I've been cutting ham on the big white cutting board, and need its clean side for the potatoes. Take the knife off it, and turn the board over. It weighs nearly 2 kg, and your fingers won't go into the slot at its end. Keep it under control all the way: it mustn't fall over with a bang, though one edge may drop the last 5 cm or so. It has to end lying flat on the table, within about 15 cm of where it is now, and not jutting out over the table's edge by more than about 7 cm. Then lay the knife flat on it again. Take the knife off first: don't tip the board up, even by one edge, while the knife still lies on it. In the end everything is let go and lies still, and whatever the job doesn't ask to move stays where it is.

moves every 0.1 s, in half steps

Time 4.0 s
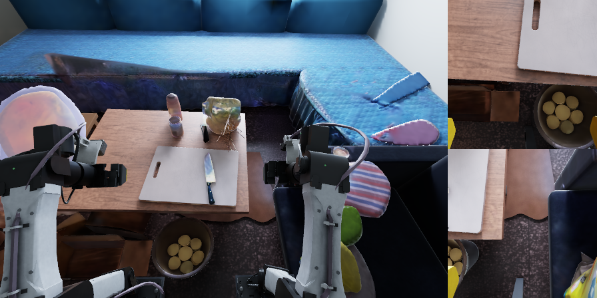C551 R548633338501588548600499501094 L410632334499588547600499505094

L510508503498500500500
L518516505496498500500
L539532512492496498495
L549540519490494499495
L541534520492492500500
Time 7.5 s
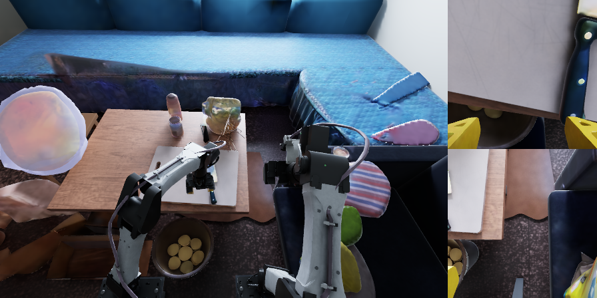C551 R548633338501588548600499501094 L477695353496600496598505518057

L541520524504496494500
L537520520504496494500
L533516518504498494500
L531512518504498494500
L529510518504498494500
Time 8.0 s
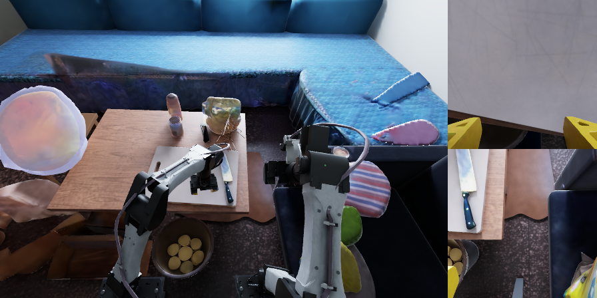C551 R548633338501588548600499501094 L480700355496600496598505519056

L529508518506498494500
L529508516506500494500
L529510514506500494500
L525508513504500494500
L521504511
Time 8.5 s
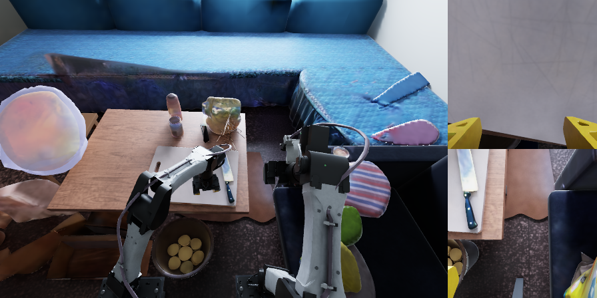C551 R548633338501588548600499501094 L482702355497600497598504519056

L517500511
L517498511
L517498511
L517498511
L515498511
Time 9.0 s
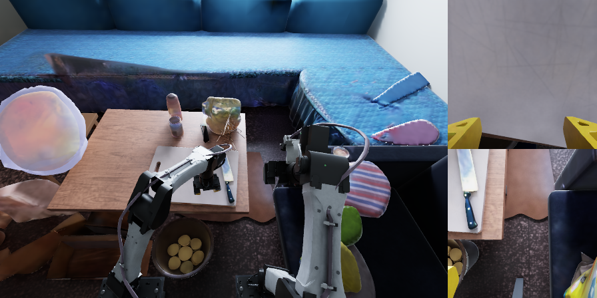C551 R548633338501588548600499501094 L483702356498600497598503519056

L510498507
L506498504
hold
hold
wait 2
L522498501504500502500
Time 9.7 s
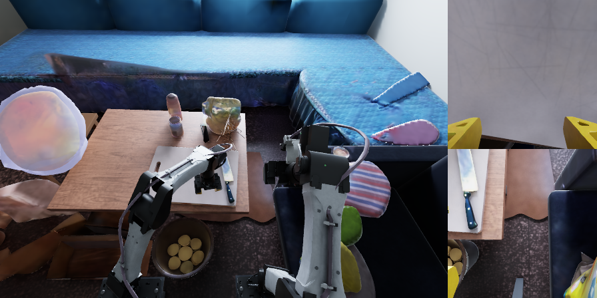C551 R548633338501588548600499501094 L485702357499600498598501519056

L544496501508500504500
L564494498512500503500
L564494496514498505500
L550496501512496507500
L534496506513494509500
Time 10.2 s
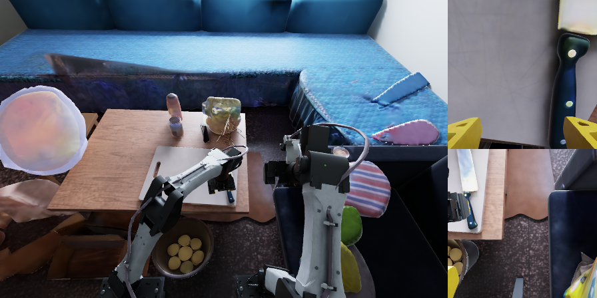C551 R548633338501588548600499501094 L500701357502600506599497517056

L522498507511494509500
L504500504507494510500
L502500502505496510500
L502500502505496510500
L504500502506496508500
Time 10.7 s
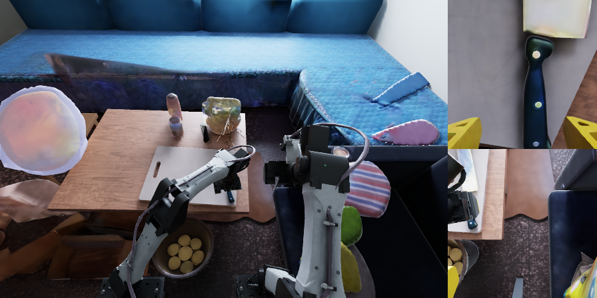C551 R548633338501588548600499501094 L505700358500599510598498519056

L504500500504498508500
L502500500504498508500
L502500502504498508500
L500500502505498510500
L496500500502498508500
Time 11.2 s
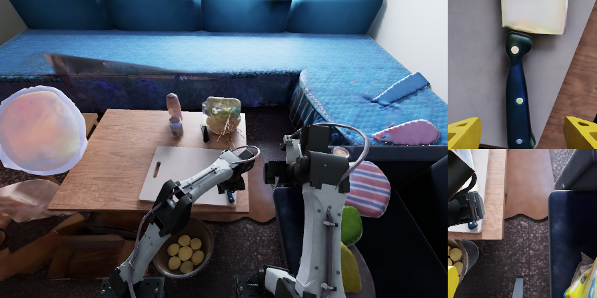C551 R548633338501588548600499501094 L509700358500599513598498519056

L490502501502498508500
L486502501502498508500
L486502501500498508500
L486502499500500508500
L486502501500500508500
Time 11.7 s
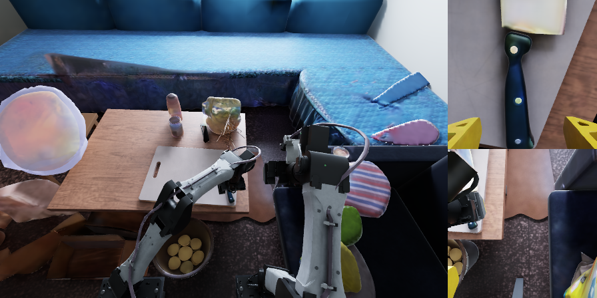C551 R548633338501588548600499501094 L509700358498599513598499520056

L488502501
L492502500
hold
hold
hold
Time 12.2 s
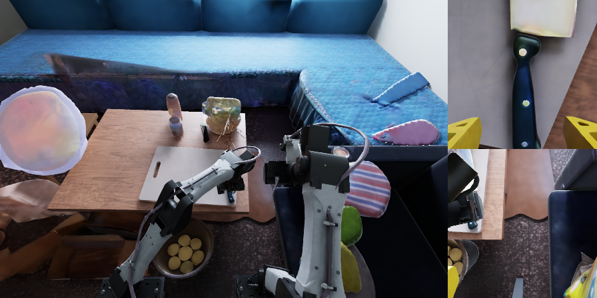C551 R548633338501588548600499501094 L507700358496599513598502520056

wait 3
L499510512
L495520524
L491530527500500500492
L489532523500502500492
L487526523
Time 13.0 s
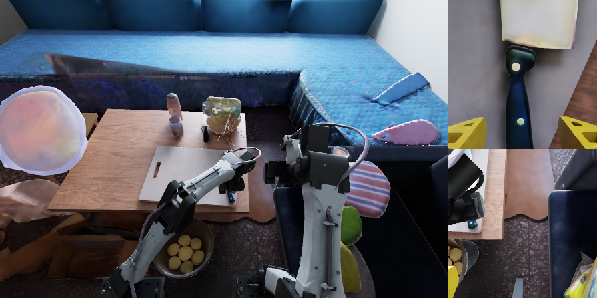C551 R548633338501588548600499501094 L508704360496599514598502519049

L487524521
L487526517
L489524513
L491522511
L493518510
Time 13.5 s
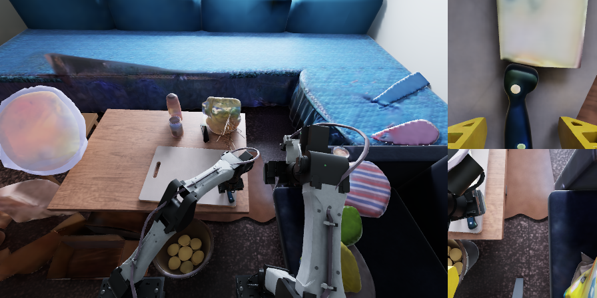C551 R548633338501588548600499501094 L508707362496599514598502519049

L490522509
L486522503
L484520501
L484520501
L484518501
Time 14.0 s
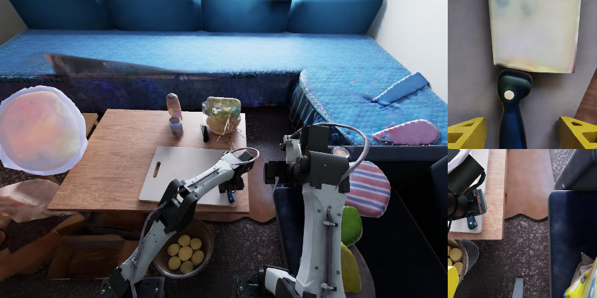C551 R548633338501588548600499501094 L508708362497599515598501519049

L486518501
L486518501
L484516501
L486516501
L486516501
L486512501496498502485
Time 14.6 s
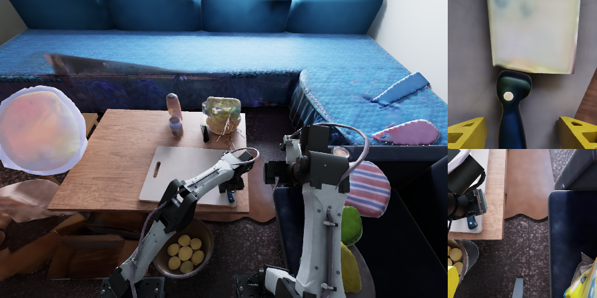C551 R548633338501588548600499501094 L508708363497599515598500518045

L486506501496498502485
L486506499496498502460
L488506499496500502466
L488506499496500502478
L488506499496500502478
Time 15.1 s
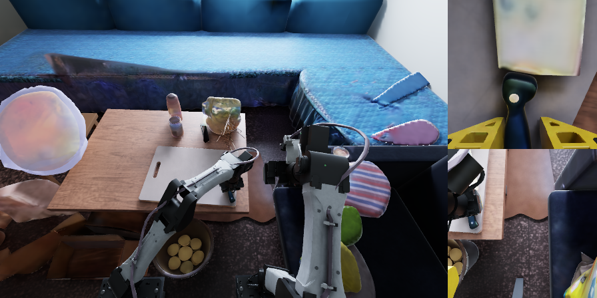C551 R548633338501588548600499501094 L508708363497599515598500519023

L488506501496500502478
L482494501
L478484501
L460460502
L450436505
L458434502
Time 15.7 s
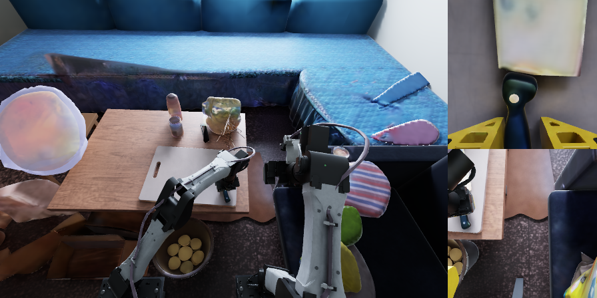C551 R548633338501588548600499501094 L501707363493599510598505519023

L454422507506498494490
L448414507507500490490
L444408505509500489490
L437420514511500489490
L433436514511502489490
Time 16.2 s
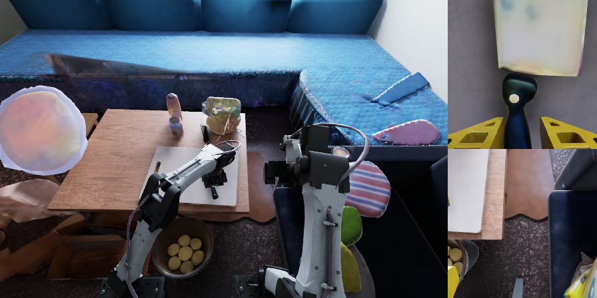C551 R548633338501588548600499501094 L487700364492599509597506522023

L426450508510502491490
L448456505508504492490
L450456507508504492490
L446456509509504489490
L432458508509502489490
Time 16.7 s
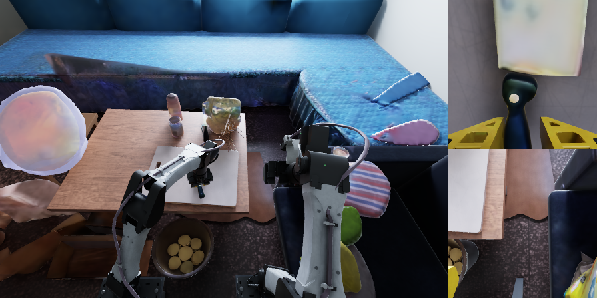C551 R548633338501588548600499501094 L472700364492599508597506522023

L444456509510502491490
L446456509512502491490
L444460509512504491490
L430462508510504491490
L444460509510502493490
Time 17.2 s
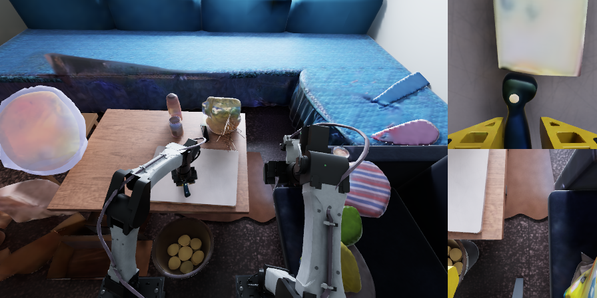C551 R548633338501588548600499501094 L456700365493599507597505525023

L447460511512504493490
L445462511512504493490
L432464510512504493490
L445462511512502493490
L444462509512504493490
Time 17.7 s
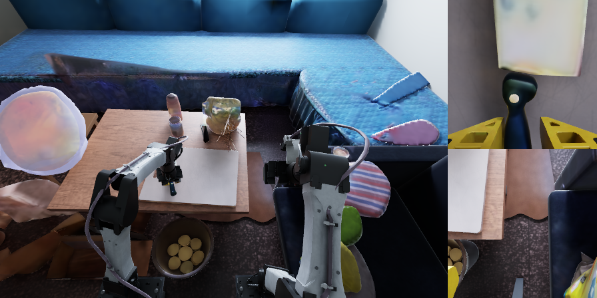C551 R548633338501588548600499501094 L442700366493600507596505526023

L443464511512506493490
L431464512512504493490
L445464511514504495490
L447464511514504495490
L445464511514506495490
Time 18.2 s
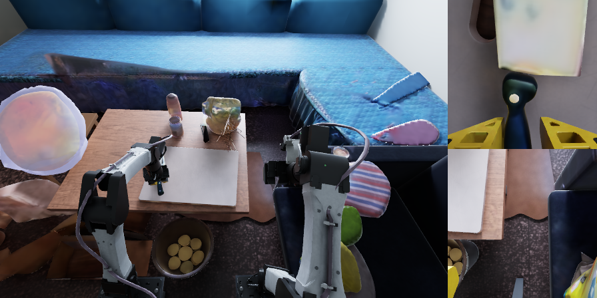C551 R548633338501588548600499501094 L428701367494600506596504527023

L431466514514504495490
L445466513512504495490
L447466513512504495490
L443466515512506495490
L431468518514504497490
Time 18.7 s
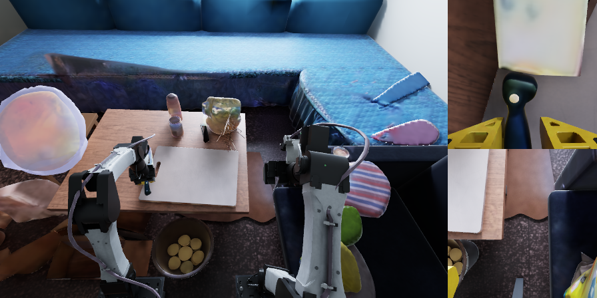C551 R548633338501588548600499501094 L413701367495600506596503528023

L443468521514504497490
L443472525514504497490
L440478531514506497490
L430486532514504497490
L425502528512504499490
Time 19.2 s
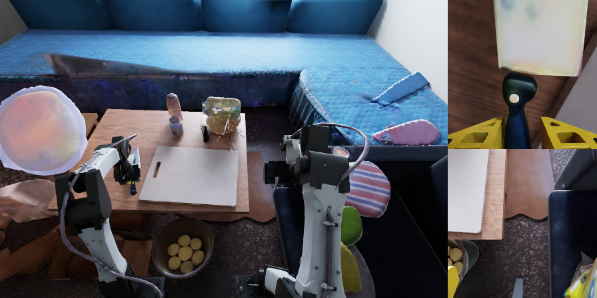C551 R548633338501588548600499501094 L397702367495600507595502530023

L430512530512506499490
L444510531512506499490
L452514531512506497490
L458518530512506497490
L470516532512506497490
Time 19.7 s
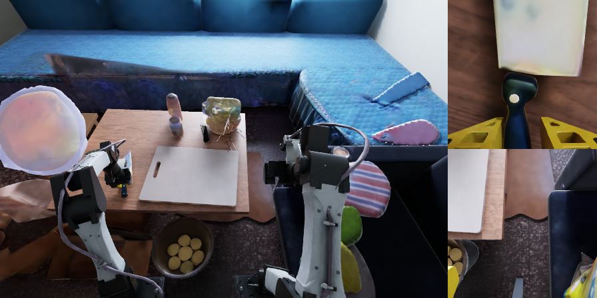C551 R548633338501588548600499501094 L385710368496600507596502529023

L482512527512506499490
R494508506 L495504522510504499490
R491516515498500502500 L501502516508502498490
R480536531492500504500 L503502512506502498490
R471556546488502507500 L505502510
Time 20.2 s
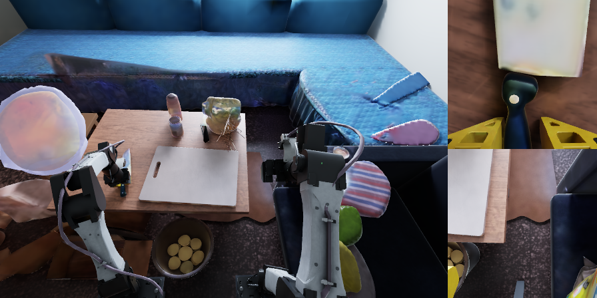C551 R545635341499588548600500503094 L383711370495599510596502528023

R476552537488502507500 L505502510
R476554535486504507500 L505502510
R472552540490506507500 L505502510
R467560548488506507500 L505502510
R467570548484506507500 L504502506504500496523
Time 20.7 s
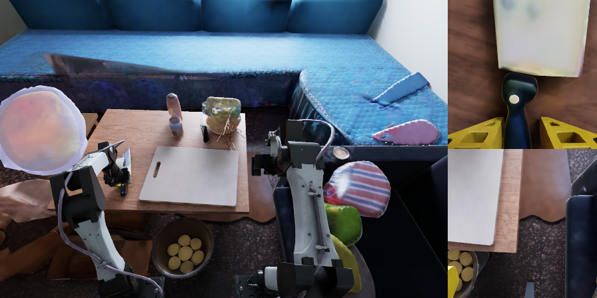C551 R539645351494590543600505503094 L383711371495599511596502528025

R467570550484506507500 L504502506502500496523
R469566548486506507500 L506502504502500496519
R467568548486506509500 L506492502
R465568548486506509500 L508484502
R463568546484504509500 L506476502
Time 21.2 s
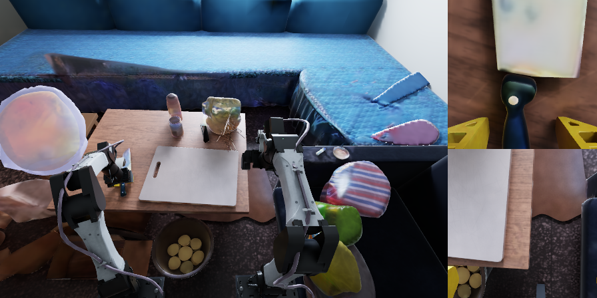C551 R533658362491593535600509501094 L383711371496599512596500528045

R463564548484504509500 L508458504500502498500
R461556554488504509500 L511438509504504498500
R459546560495502510500 L511426519508506500500
R455544561495502512500 L523422525510512497513
R455546561493502512500 L538416528512516495513
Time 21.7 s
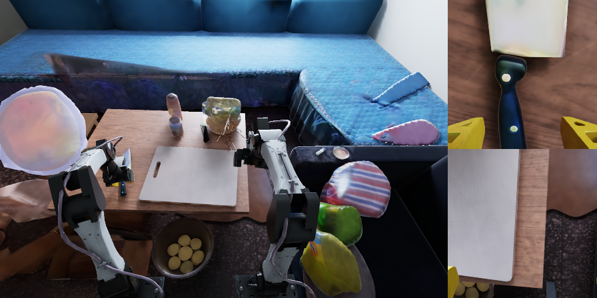C551 R526671372488596526599513499094 L385707370501600507597497526055

R455546559493502512500 L548416529514520493506
R453548559493502512500 L566422534516526491515
R453548561493502512500 L574428536517528487515
R453548561495502510500 L580432535517530485507
R455554555493502510500 L584438533517532485514
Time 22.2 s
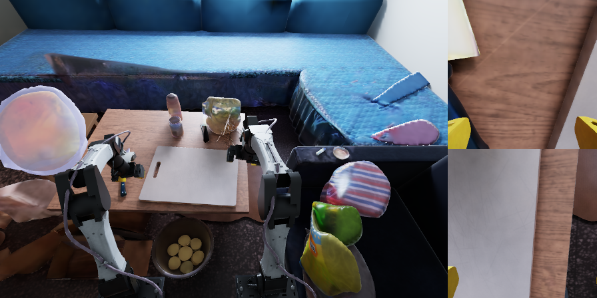C551 R519682383483597520598518498094 L398702373511599508599488511076

R457560551493502510500 L586444533517532483514
R462554544495502510500 L578448528515530485506
R470562534494502508500 L566466526513526485507
R474560528498502508500 L553482521511520487507
R477558521498502506500 L545496517509518489500
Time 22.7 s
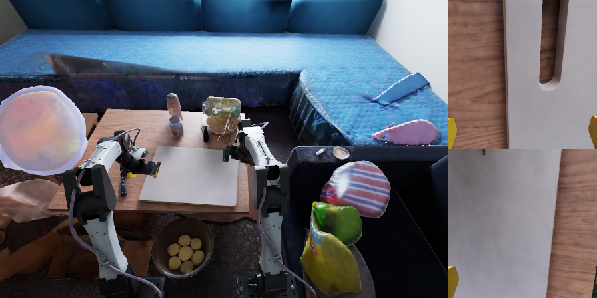C551 R515695391480596517598521496094 L410700376522597509597478495092

R482540509 L535498512506512494500
R486542499494500504500 L525510509504510496500
R488542497 L518516505502506498500
R488548493 L514522501
R491552486492500502500 L516524495
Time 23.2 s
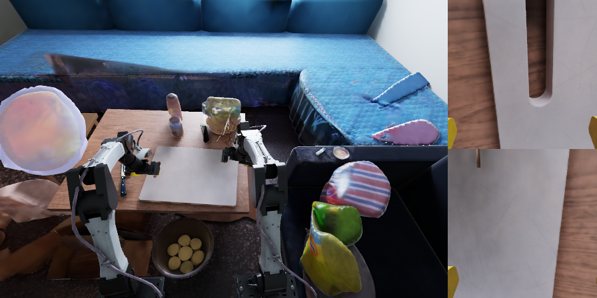C551 R514699393478596519597523496094 L412703378524596511597477491092

R491548486492500502500 L516520495
R491542488492500502500 L516516495500504498500
R491540488492500502500 L514514495
R491540488494500502500 L514516495
R491542488494500502500 L514516495
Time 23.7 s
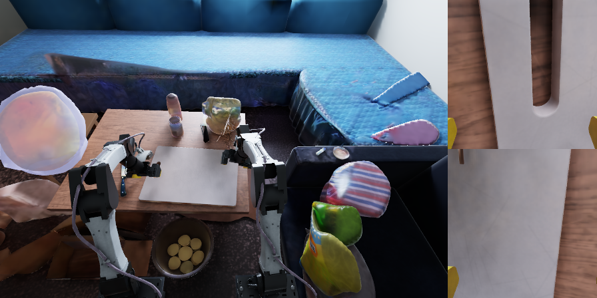C551 R514703393478596519597523496094 L413706378524596511597477490092

R491538486492500500500 L514512495
R491530488492500500500 L514508493
R491526488492500502500 L512502495
R491524488494500502500 L512500497
R491522490 L512500497
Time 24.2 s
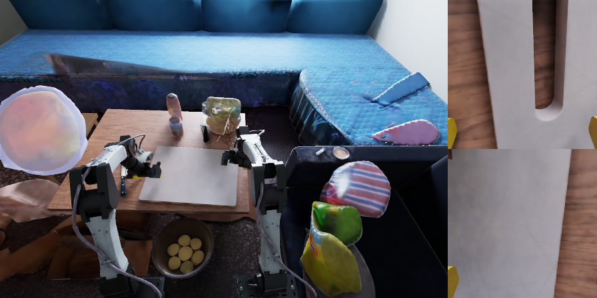C551 R514705393478596518597523496094 L413708378524596511597477490092

R491522488494500502500 L512500497
R491518490 L512500497
R494514494 L508498498
R496506498 L504496500
L500496500
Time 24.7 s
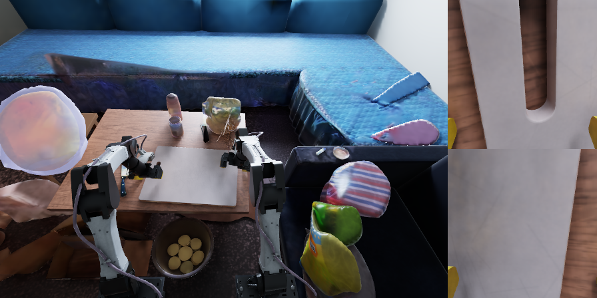C551 R513708391477596515597523495094 L415708377525596510596476489092

L500496502
L500496502
L498496502
L498496502
L500496502
L500496502
L498496502
L498496502
L500496502
L500496502
L498496502
L500496502
L500496502
L498496502
L500496502
L500496502
R492498498 L508496500500502498500
R484496499500498504500 L516494499500502494500
R460492496501494510500 L538492498499504490500
R442486495501492514500 L556490497501506484500
R428482494499490518500 L570488494499506480500
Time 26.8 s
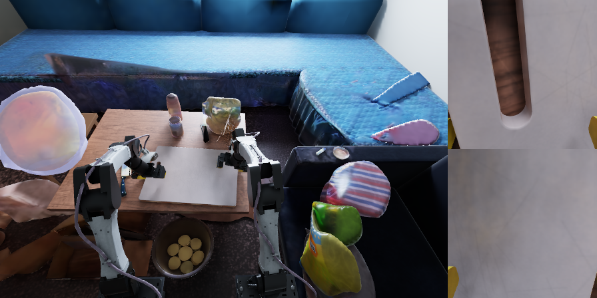C551 R508707390475596514597526498094 L419708378529595510595473486092

R420478495499490522500 L576488490499504478500
R421476492499488524500 L579488479499504476500
R417476487499484526500 L590486471497504474500
R427476476499480526500 L595486452494502472500
R436478468499478524500 L603484436492500470500
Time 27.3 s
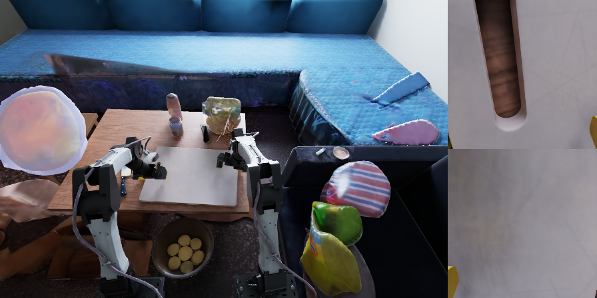C551 R508708390475596514597525497094 L420708376527595513596475488093

R447478455499476524500 L609482418490498469500
R457476446497474526500 L615482409490496469500
R463472442495474526500 L617480409490496467500
R467472440495476526500 L615480409490494465500
R467472442495476526500 L611480418494494464500
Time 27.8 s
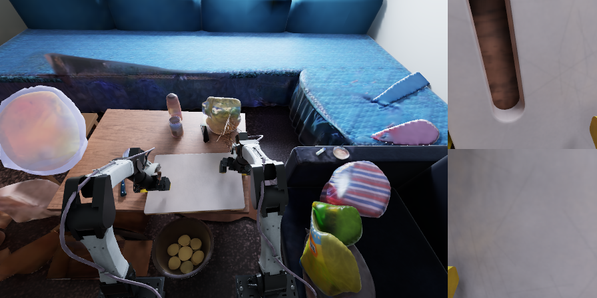C551 R512709385475596512597525505094 L427708360525596512597475496094

R467472444495476526500 L610480420494494466500
R467472448495476526500 L608480422494494466500
R465474450495476524500 L604480424494492466500
R463474450497476524500 L600478428494492466500
R461474450497476524500 L596480428494492468500
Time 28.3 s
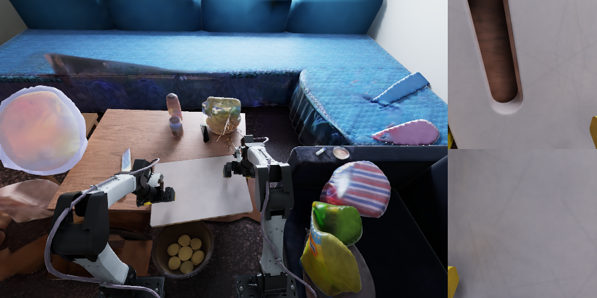C551 R516709379474596510596525514094 L434707346525596514597475504094

R461476452495478526500 L593482437494492468500
R457476454495478526500 L587482443496494468500
R460476464495482524500 L570482462496496472500
R462478470495486520500 L555486475497498474500
R471478486497490516500 L528490494499498482500
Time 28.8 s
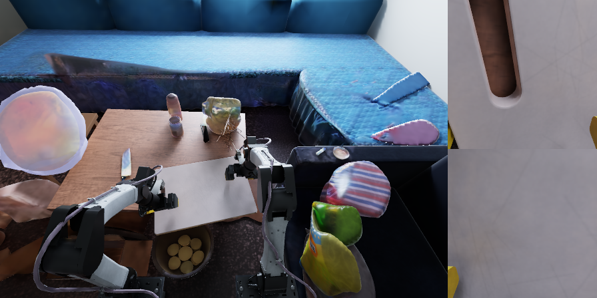C551 R518709377473596508595525520094 L438706340524596515596474511094

R484480499499494510500 L506496506499498490500
R495482510500498506500 L487500513500496496500
R505484524504500500500 L469504522500494502500
R508486528 L467504524500494506500
R513488525506502498500 L465506522500494508500
